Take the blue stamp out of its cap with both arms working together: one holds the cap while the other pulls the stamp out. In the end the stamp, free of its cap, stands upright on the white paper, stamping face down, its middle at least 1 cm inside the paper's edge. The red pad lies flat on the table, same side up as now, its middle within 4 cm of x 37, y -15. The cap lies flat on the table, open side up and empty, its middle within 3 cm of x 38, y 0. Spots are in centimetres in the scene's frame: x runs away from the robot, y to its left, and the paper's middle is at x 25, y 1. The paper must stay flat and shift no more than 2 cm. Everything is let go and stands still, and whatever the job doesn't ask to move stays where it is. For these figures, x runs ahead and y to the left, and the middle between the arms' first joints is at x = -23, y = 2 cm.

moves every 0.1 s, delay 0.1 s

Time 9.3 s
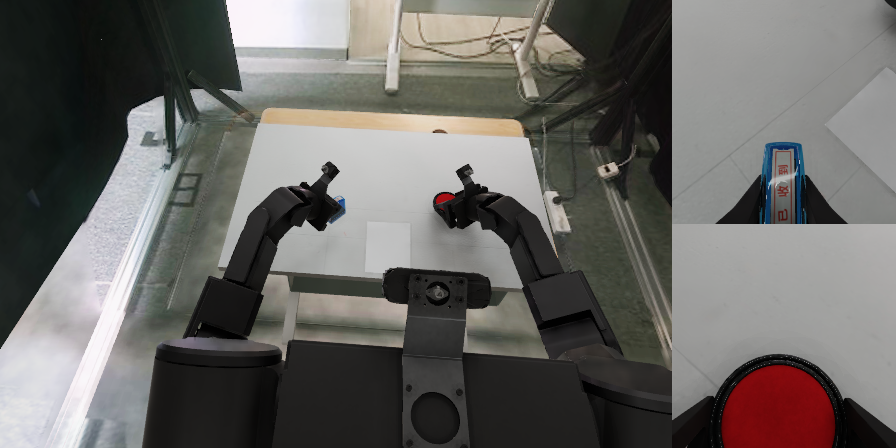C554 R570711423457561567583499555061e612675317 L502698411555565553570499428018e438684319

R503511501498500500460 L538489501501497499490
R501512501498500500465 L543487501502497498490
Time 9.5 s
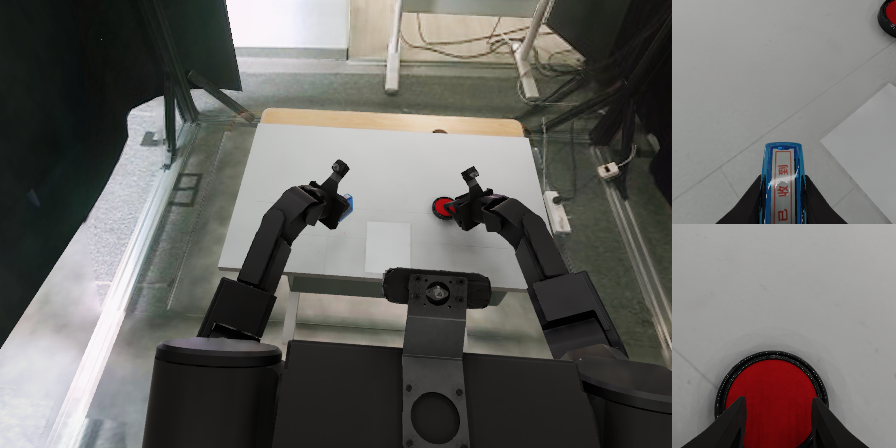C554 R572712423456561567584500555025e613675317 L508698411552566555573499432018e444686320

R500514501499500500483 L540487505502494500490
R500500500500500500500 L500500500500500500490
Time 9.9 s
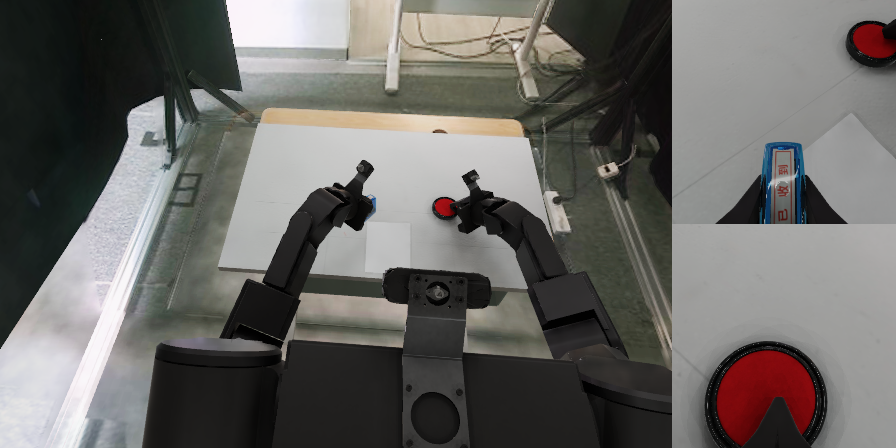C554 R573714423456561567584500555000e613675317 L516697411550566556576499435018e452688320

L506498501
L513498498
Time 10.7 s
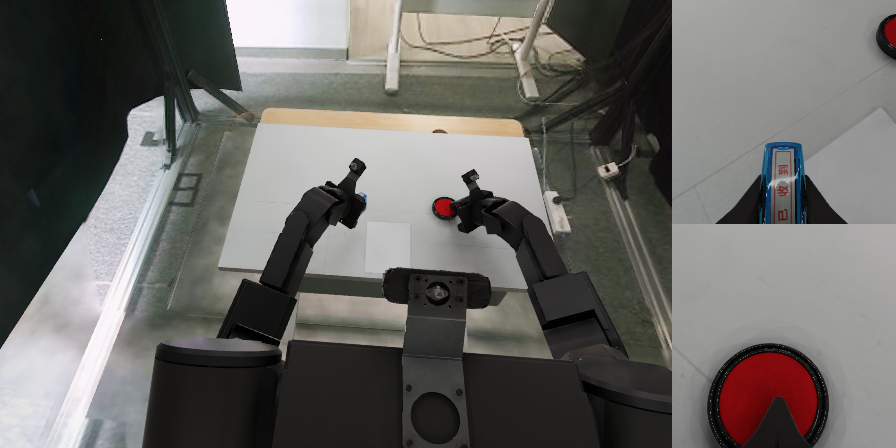C554 R573714423456560567583500555000e613675317 L514698412546567558578500437018e451688320

hold
hold
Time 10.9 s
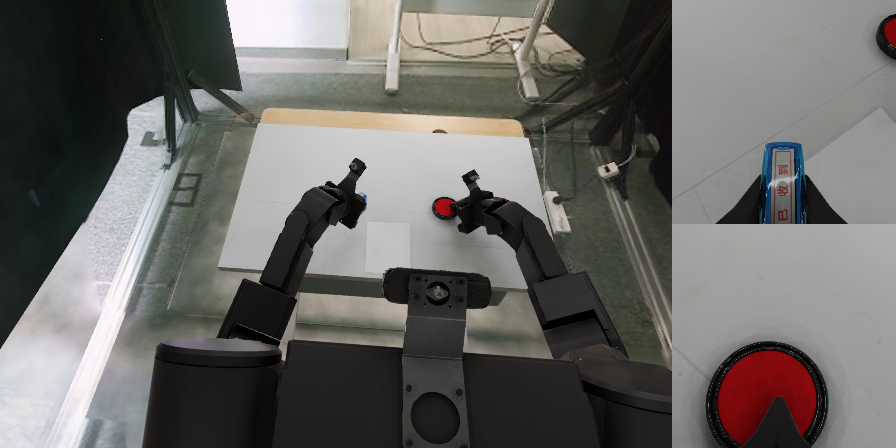C554 R573714423456560567584500555000e613675317 L514698412547567558578500437018e451688320

hold
R498494502500500500540
R495489504499500500540
R491489507500500500540
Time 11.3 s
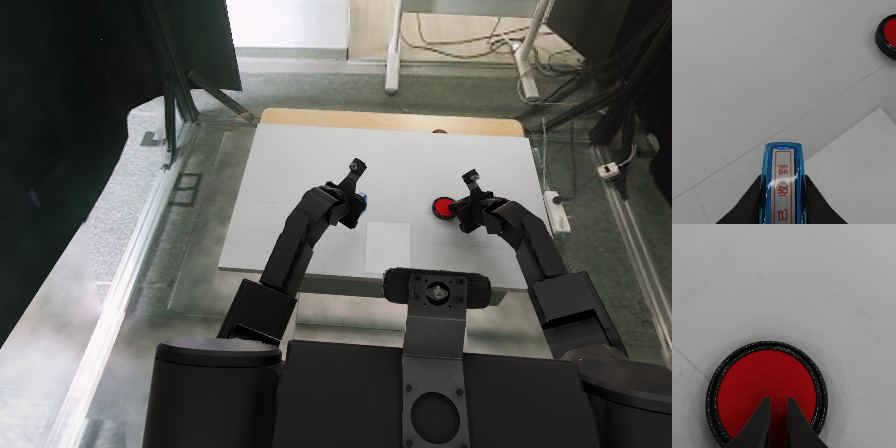C554 R573714423456562566584501555019e613675317 L514698412547567558578500437018e451688320

R486490510502500501540
R486494506501499501540
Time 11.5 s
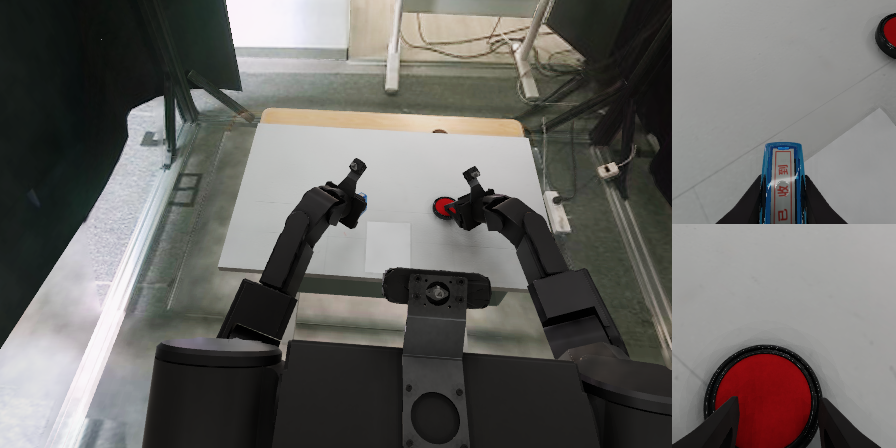C554 R574713424457562566584500554049e613674318 L514698412547567558578500437018e451688320

R486498502500498501540
R491501500500499500526
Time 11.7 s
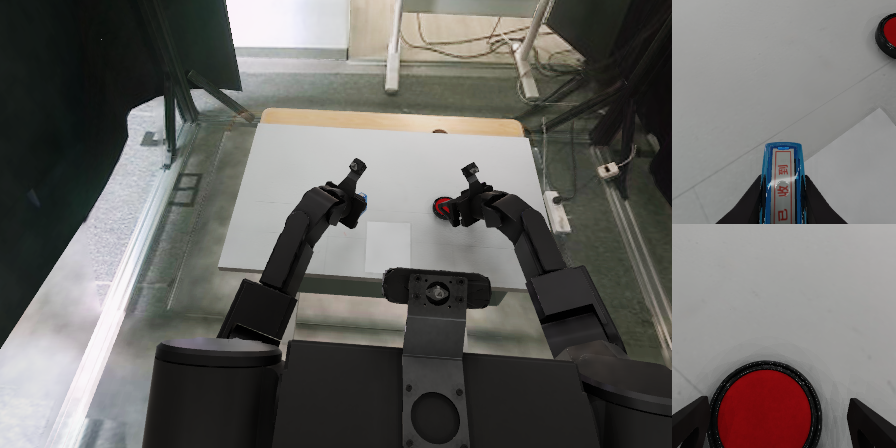C554 R572711425457561566584501554080e613674319 L514698412547567558578500437018e451688320

R493501500500499500512
R492500500
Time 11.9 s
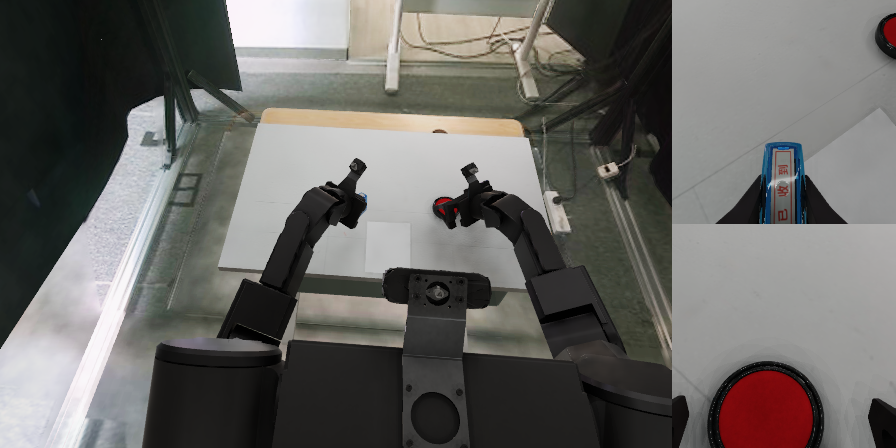C554 R572711425457561566584501554097e613674319 L514698412547567558578500437018e451688320

R492500500
R492500501
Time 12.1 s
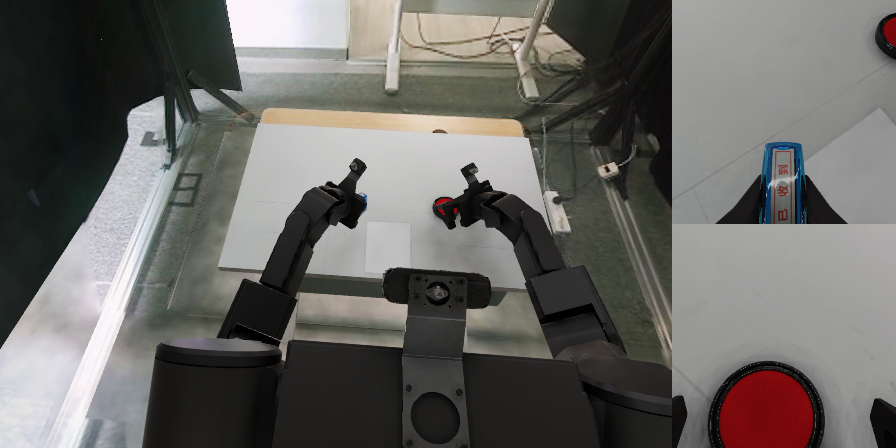C554 R572712425457561566584501554098e612674319 L514698412547567558578500437018e451688320

R494499500
R499505500
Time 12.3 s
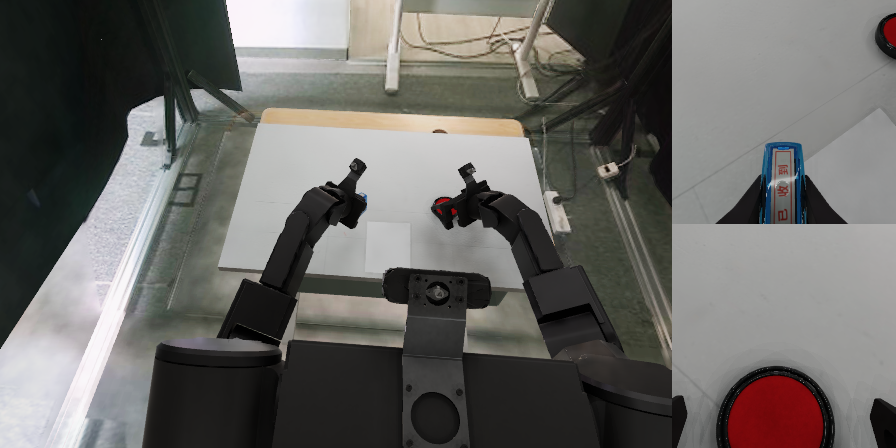C554 R570712425456561566584501555098e612674319 L514698412547567558578500437018e451688320

R501510501
R501515500
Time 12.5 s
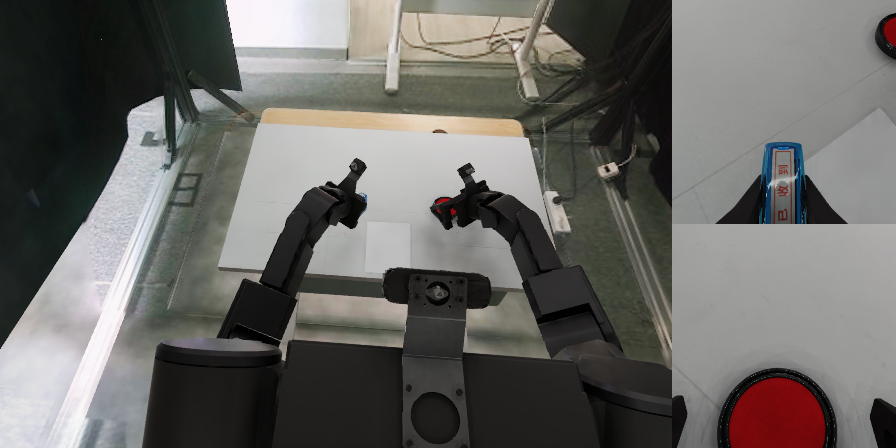C554 R570712425456561566584501555098e612674320 L514698412547567558578500437018e451688320

R500516499
R499509499500500499460
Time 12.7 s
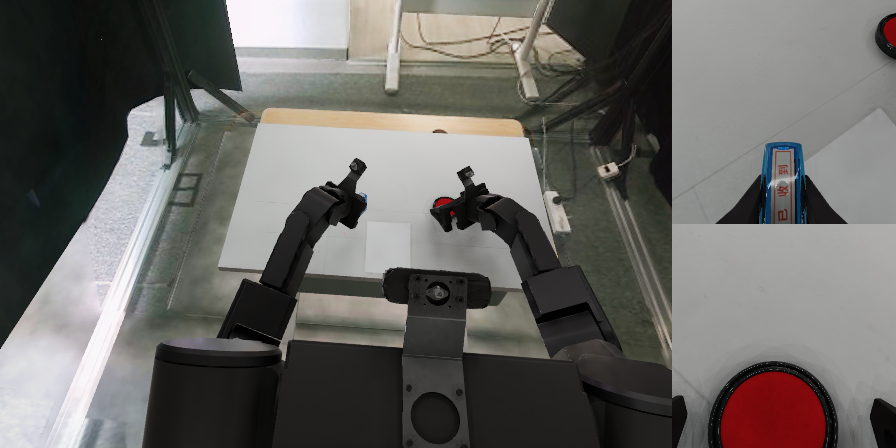C554 R570715425456561566584501555098e611674320 L514698412547567558578500437018e451688320

R499504500500500499460
R499501500500500500460
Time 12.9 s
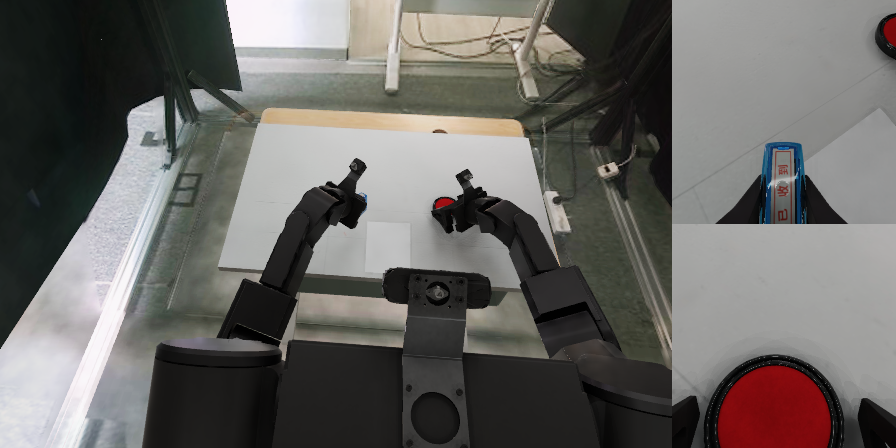C554 R570717425456561566584500555076e611674320 L514698412547567558578500437018e451688320

R499501500500500500460
R499501500500500500460
